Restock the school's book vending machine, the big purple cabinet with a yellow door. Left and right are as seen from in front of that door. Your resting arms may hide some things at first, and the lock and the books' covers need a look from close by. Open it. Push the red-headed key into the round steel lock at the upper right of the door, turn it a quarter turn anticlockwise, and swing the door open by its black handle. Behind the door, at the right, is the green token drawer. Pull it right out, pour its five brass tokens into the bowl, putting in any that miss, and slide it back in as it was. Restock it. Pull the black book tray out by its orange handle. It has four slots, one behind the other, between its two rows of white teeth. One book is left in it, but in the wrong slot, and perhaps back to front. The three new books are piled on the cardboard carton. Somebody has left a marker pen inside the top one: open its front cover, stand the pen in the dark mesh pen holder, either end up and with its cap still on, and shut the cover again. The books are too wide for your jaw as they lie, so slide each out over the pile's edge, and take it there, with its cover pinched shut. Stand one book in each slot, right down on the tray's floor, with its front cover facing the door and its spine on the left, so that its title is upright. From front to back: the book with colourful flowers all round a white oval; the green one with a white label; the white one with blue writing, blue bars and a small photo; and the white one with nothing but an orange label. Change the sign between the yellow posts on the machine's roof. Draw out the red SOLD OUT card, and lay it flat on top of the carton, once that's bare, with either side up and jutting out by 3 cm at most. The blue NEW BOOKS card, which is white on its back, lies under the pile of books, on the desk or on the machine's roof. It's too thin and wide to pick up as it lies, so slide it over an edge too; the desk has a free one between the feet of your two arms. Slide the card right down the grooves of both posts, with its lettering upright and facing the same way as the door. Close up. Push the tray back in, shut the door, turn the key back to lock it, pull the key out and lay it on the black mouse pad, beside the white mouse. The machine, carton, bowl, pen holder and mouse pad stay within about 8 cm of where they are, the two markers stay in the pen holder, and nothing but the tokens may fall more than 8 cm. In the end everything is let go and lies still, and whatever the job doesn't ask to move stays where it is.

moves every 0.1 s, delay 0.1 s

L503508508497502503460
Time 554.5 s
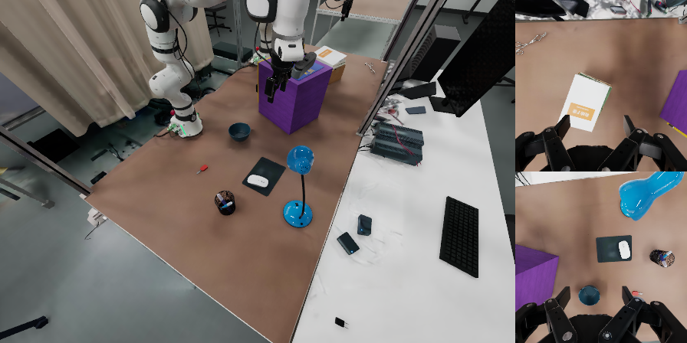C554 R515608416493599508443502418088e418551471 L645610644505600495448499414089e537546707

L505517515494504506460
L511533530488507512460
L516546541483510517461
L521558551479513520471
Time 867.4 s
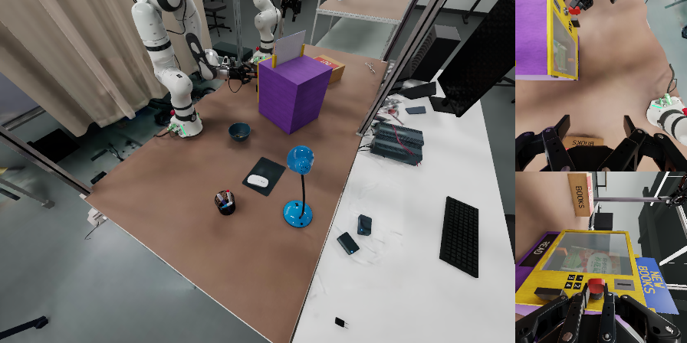C554 R497653554600507499507400505028e397545502 L547606628488599491437500578089e492549735

R508500500510503487490
R508500500506503492490
R507500499503503496490
R507500499502503498490
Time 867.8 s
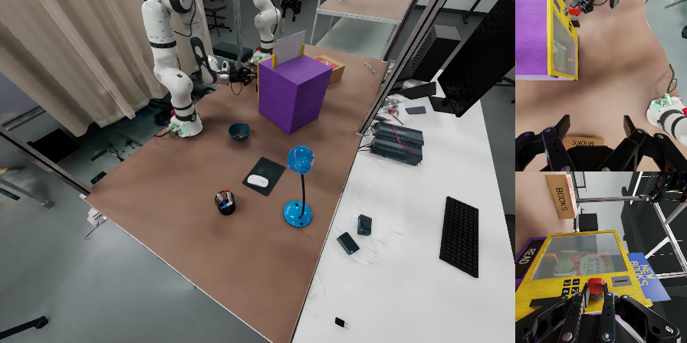C554 R497653554600492499492400494028e405548511 L547606628488599491437500578089e492549735

R507500499502503498490
R507500499502503498490
R507500499501503498490
R506500498
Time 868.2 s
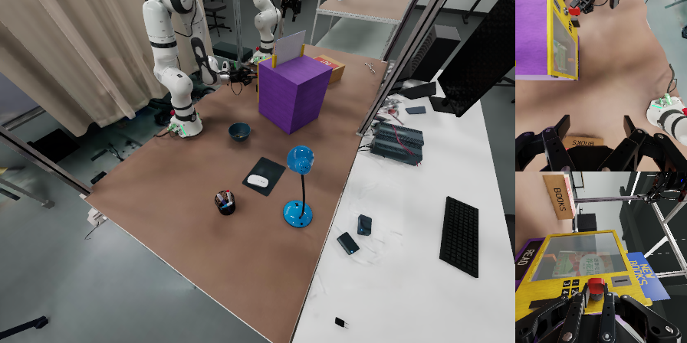C554 R498653554600492499492401493028e405548512 L547606628488599491437500578089e492549735

R506500498
R506500498
R506500498
R506500498
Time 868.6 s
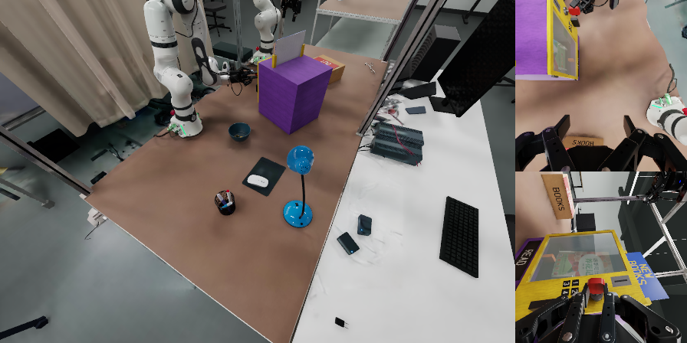C554 R498653554600490499490401493028e406549513 L547606628488599491437500578089e492549735

R506500498
R504500500498502505490
R501501501494502508490
R499501503494502509490
R497501505494502509490
R495500507496501508490
R493500509496501506490
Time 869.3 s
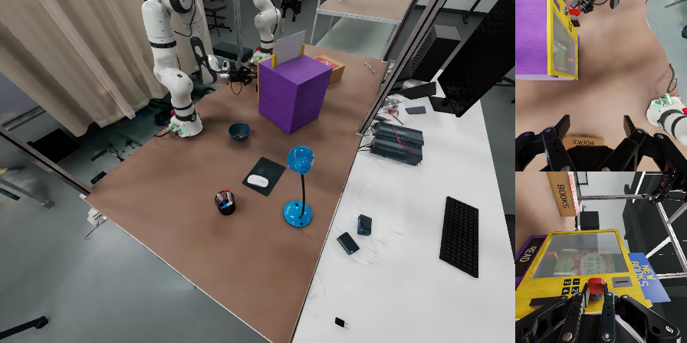C554 R498653554600494498494400496028e405548511 L547606628488599491437500578089e492549735

R491501512497500505490
R489501514497499505490
R486501517497499505490
R483501520497498505490
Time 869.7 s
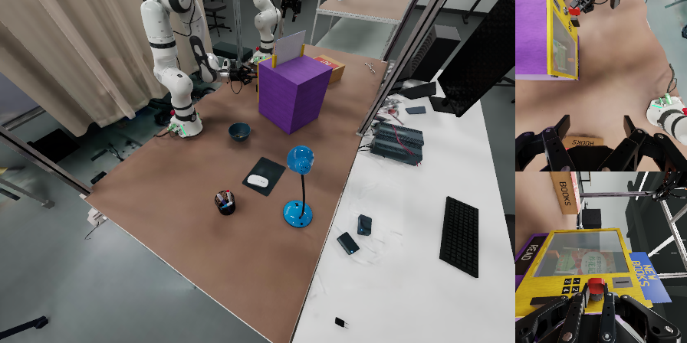C554 R498653554600496495496400498028e404548511 L547606628488599491437500578089e492549735

R479501525497497504490
R477501528498497504490
R475501531498497504490
R474501533498497503490
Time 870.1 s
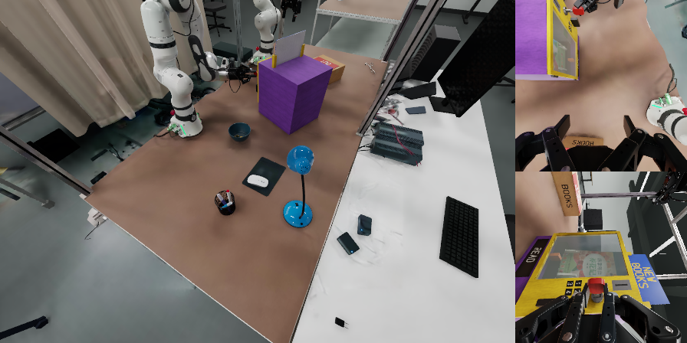C554 R495653558600497495497400498028e403548511 L547606628488599491437500578089e492549735

R471501537496498504490
R468502539495499504490
R468505533492502507490
R468508525489505510490
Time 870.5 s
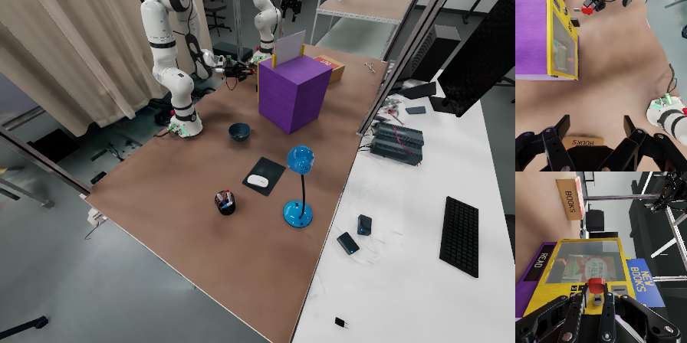C554 R489652565600500494500400499028e401548512 L547606628488599491437500578089e492549735

R473513503485508515490
R476517485483511519490
R483522461481513524490
R488521443480514527490
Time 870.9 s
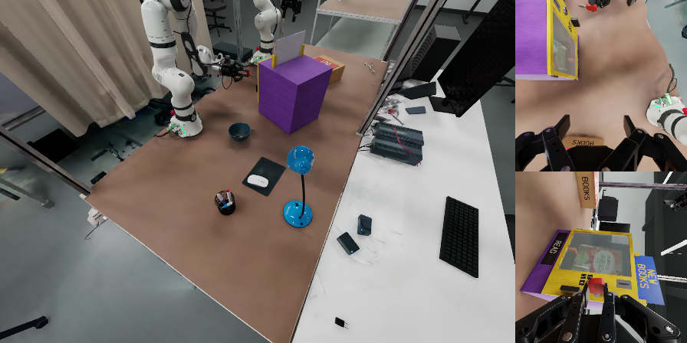C554 R482657562598511481513401511028e399548513 L547606628488599491437500578089e492549735

R495520430480513528490
R500519420482513529490
R503519416484512529490
R504519416485511528490
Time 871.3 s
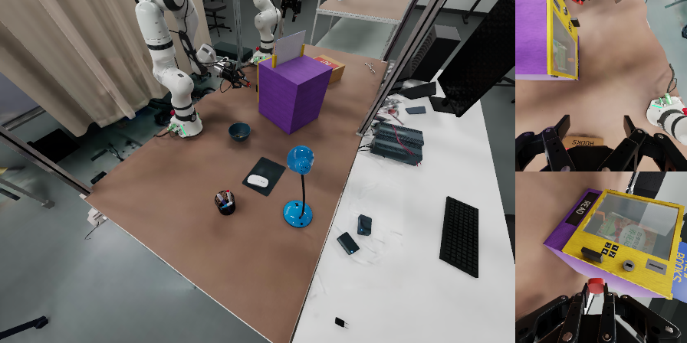C554 R483663543588526461537410523028e397546507 L547606628488599491437500578089e492549735

R506519418487510528490
R507520420489510528490
R509521422491509528490
R511521423493509528490
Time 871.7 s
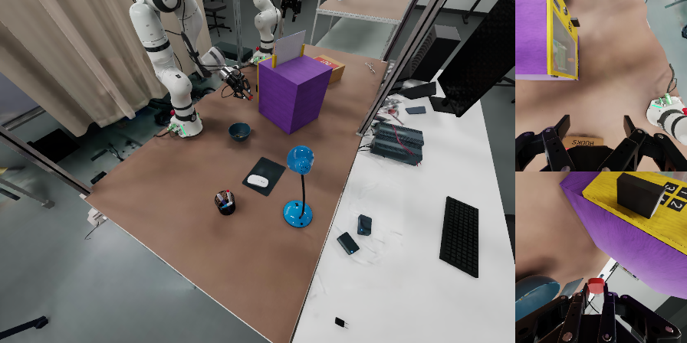C554 R487670511569541440565429527028e397544498 L547606628488599491437500578089e492549735

R513521425496508528490
R516521427497507527490
R521521429500506526490
R527522431501505525490
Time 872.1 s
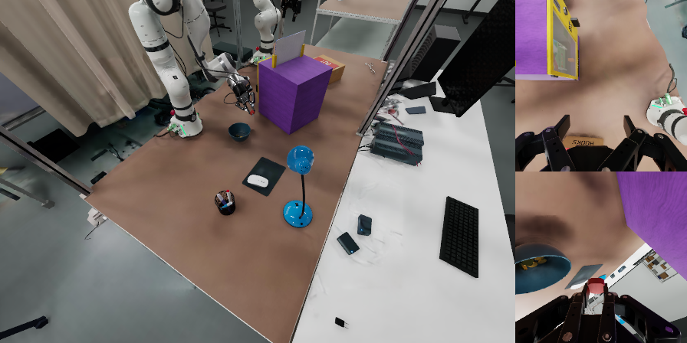C554 R489676483545552427585451519028e401544494 L547606628488599491437500578089e492549735

R531525431503503523490
R534528431505502522490
R535531431507501521490
R536532430508500520490
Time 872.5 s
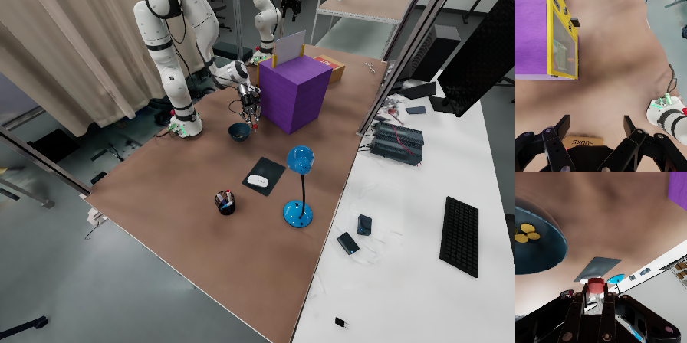C554 R494682457524561425596472507028e409546490 L547606628488599491437500578089e492549735

R536533430510499518490
R536535431511499516490
R535535434512498514490
R535535436512497512490e551530474
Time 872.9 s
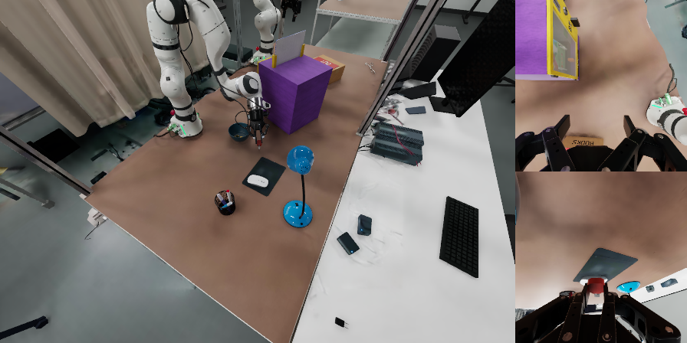C554 R499690431508570429599488500028e422551486 L547606628488599491437500578089e492549735

R534532447511495509490e544529474
R533529456510495507490
R530523474509494505490
R528518488507494503490
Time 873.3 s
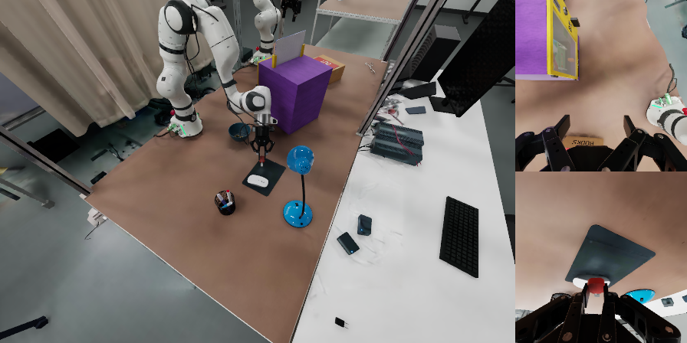C554 R503698409498576435600499496028e434558479 L547606628488599491437500578089e492549735

R526512503506493501490
R523507511505493500490
R520504515504493499490
R518502516504494499490
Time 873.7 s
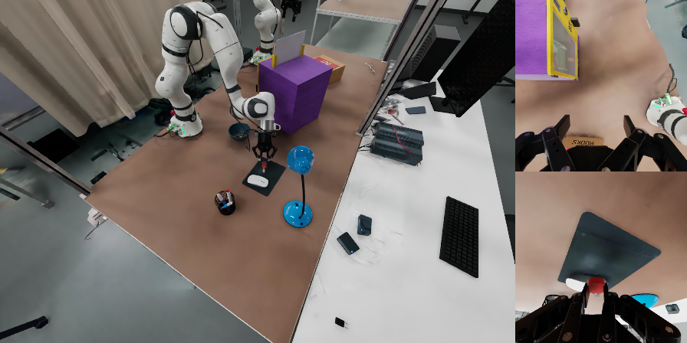C554 R505701404497577437600501496028e438561476 L547606628488599491437500578089e492549735

R517501516504494499490
R517501515504494499490
R514501512503495499490
R508501508502497499490
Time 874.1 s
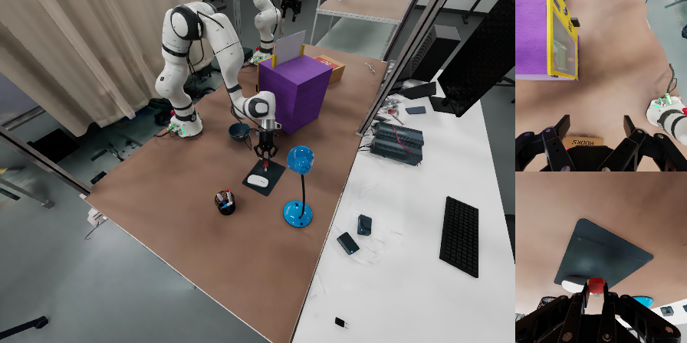C554 R508701406499578438600501499028e438562476 L547606628488599491437500578089e492549735

R503501503
hold
hold
hold
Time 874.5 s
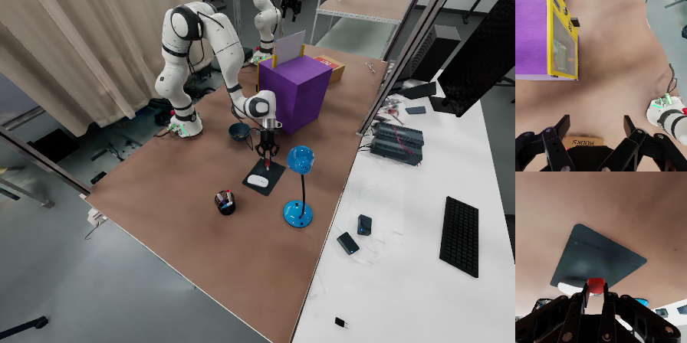C554 R510701408501580440600500502028e438562476 L547606628488599491437500578089e492549735

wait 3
R499509501
R499518501
R499525501
R500529499
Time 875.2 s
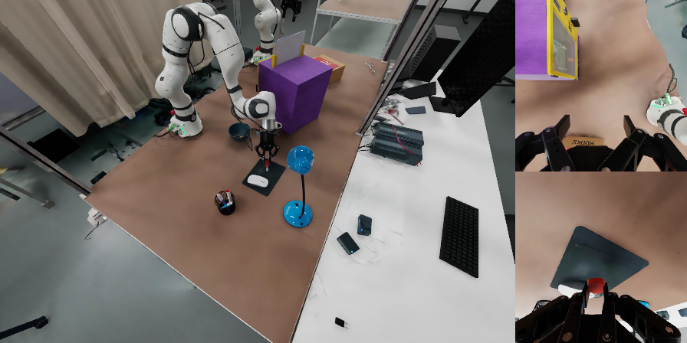C554 R509704409501580440600501502028e439563476 L547606628488599491437500578089e492549735

R503524497
R504518496
R505512495
R505507495
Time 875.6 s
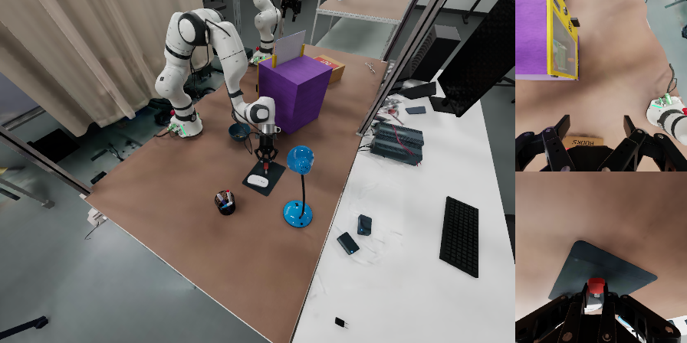C554 R508711410499581441600502501028e444566475 L547606628488599491437500578089e492549735

R504503495
R504501495
R503499495
R503498495
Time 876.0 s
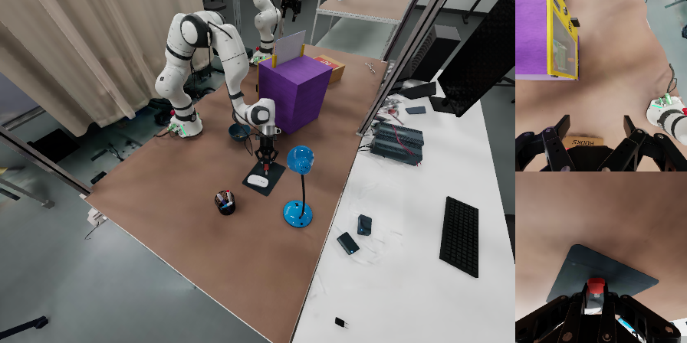C554 R509713409500581441600501501028e445568475 L547606628488599491437500578089e492549735

R503498495
R503498495
R502499496
R501500497
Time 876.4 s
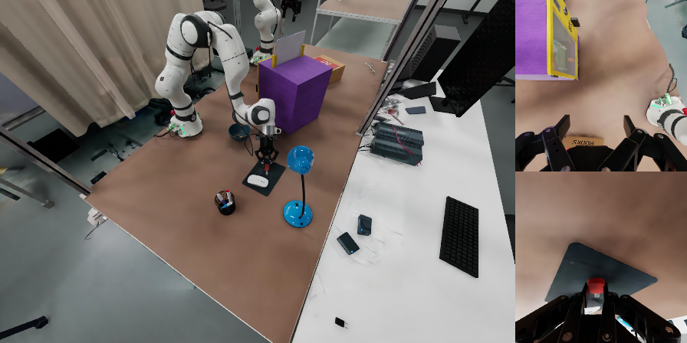C554 R509713409501580440600500502028e445568475 L547606628488599491437500578089e492549735

hold
hold
hold
hold
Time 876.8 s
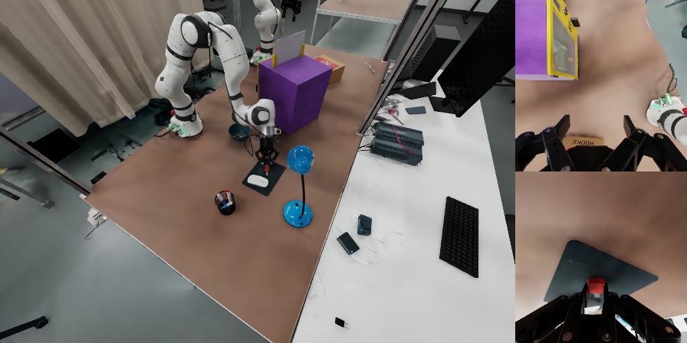C554 R509713408501580440600500501028e445568475 L547606628488599491437500578089e492549735

hold
hold
hold
hold
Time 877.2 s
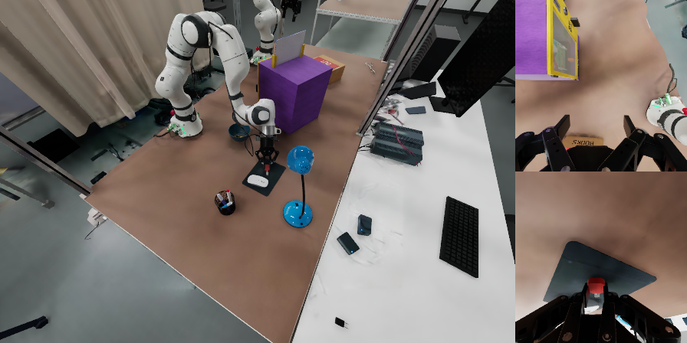C554 R510713408501580439600500502028e446568475 L547606628488599491437500578089e492549735

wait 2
R499500501500500501518
R499500501500500501518
R499500501500500501518
R499500501500500501512
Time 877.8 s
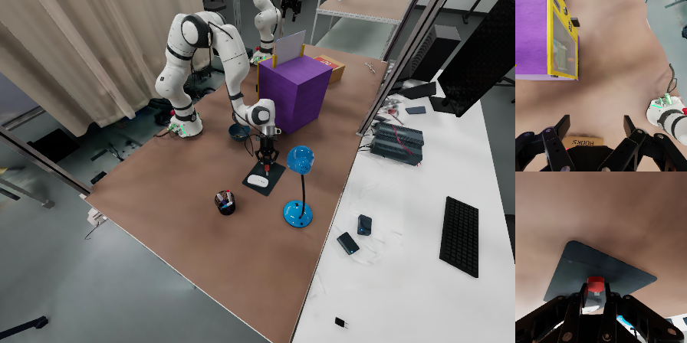C554 R510713408501580439600500502038e446568475 L547606628488599491437500578089e492549735

R499488501
R499476500
R499460500
R498446501
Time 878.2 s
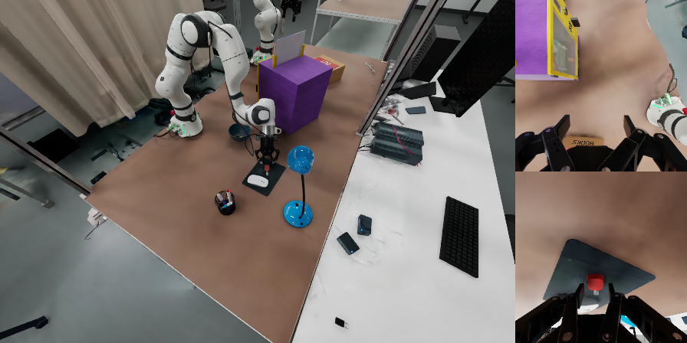C554 R510711408502579439600500502046e444567476 L547606628488599491437500578089e492549735

R494431503501501501540
R490421507502501501540
R486423509502500501540
R484428510502500502531
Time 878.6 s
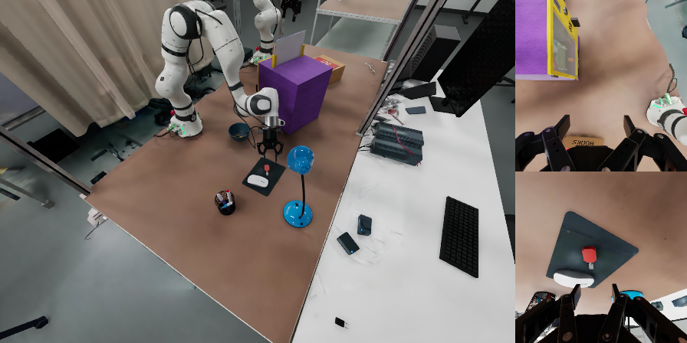C554 R514693406502578438600499502062e436560476 L547606628488599491437500578089e492549735

R482445511503500502522
R483461511503500502513
R484479510503500502500
R485490509503501502500
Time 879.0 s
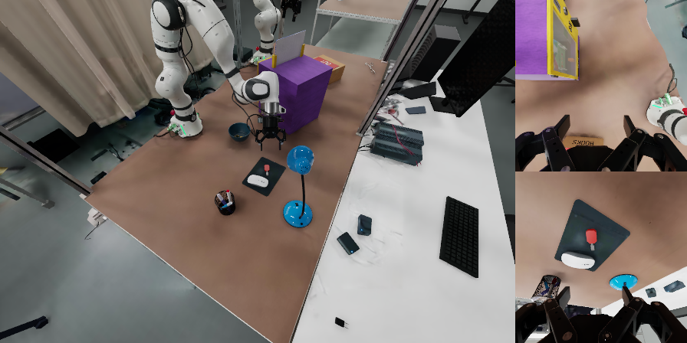C554 R513677406503578438600498503088e424552478 L547606628488599491437500578089e492549735

R487497508503501502500
R488498507502501502500
R489498506502501502500
R490497506502501502500
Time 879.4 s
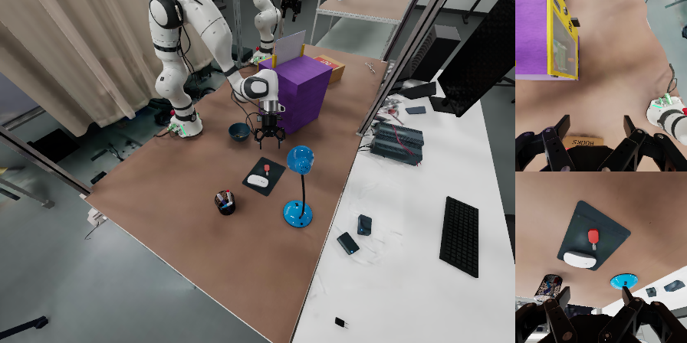C554 R512676407502579438600499502088e422551478 L547606628488599491437500578089e492549735

R492497505
R494497503
R496498501
R497499499
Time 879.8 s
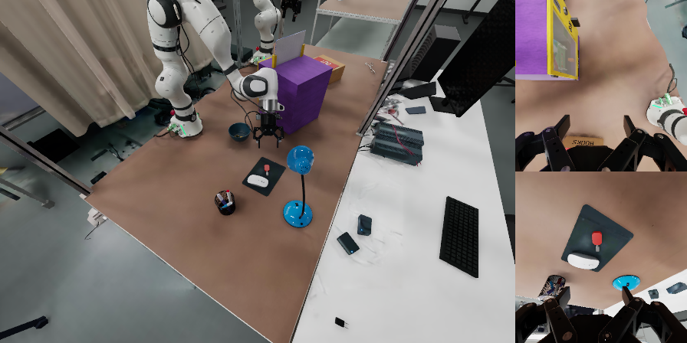C554 R510675408501580439600500502088e421551478 L547606628488599491437500578089e492549735

hold
hold
R502501500
R502501500
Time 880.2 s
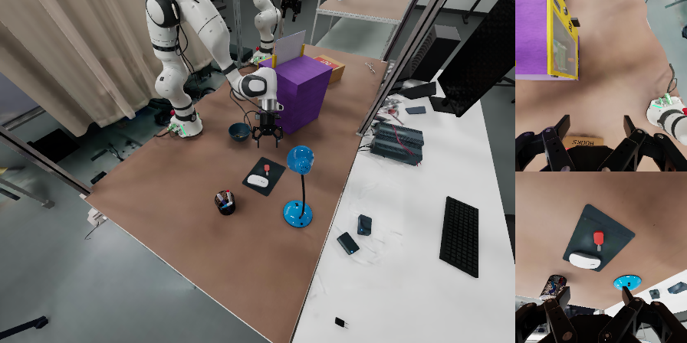C554 R509675408501580440600500501088e420550478 L547606628488599491437500578089e492549735

R502501500
R502501499
R502501499
R502501499
R502501499
R502501499
R502501499
R502501499
R502501499
R502501499
R502501499
R502501499
R502500499
R502500499
hold
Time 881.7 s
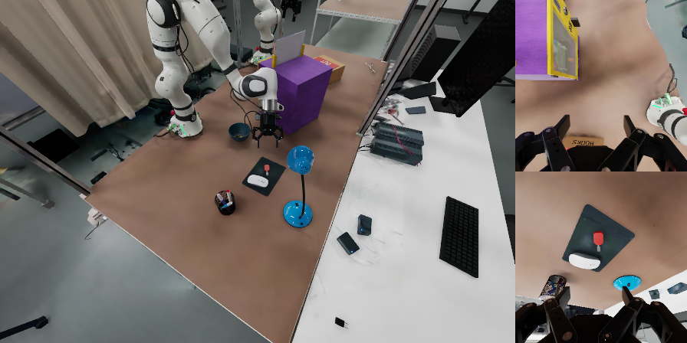C554 R509675408501580440600500502088e420550478 L547606628488599491437500578089e492549735

done
